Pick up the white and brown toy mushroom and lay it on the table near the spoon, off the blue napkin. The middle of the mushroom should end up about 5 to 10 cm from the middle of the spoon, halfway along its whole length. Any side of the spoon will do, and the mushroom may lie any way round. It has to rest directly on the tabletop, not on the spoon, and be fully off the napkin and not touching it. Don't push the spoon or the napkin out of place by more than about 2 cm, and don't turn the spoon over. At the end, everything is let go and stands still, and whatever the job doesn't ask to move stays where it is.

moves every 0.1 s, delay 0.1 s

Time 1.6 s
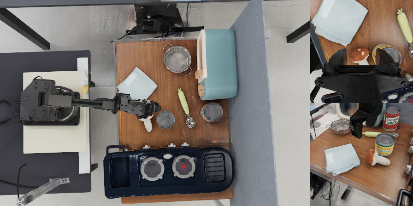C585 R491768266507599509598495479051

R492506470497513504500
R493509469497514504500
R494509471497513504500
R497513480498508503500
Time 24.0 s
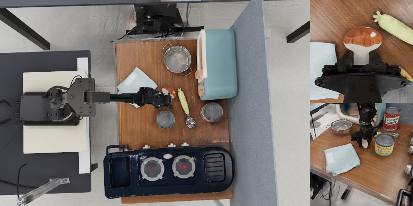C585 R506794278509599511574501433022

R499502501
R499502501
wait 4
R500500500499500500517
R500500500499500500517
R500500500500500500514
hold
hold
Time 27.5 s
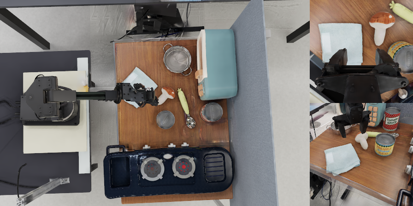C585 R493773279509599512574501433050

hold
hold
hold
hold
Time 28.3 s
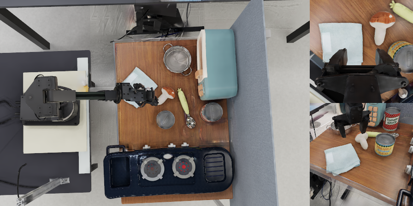C585 R493773279509599512574501433050

hold
hold
hold
hold
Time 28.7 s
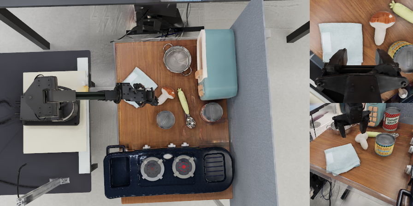C585 R493773279509599512574501433050

done
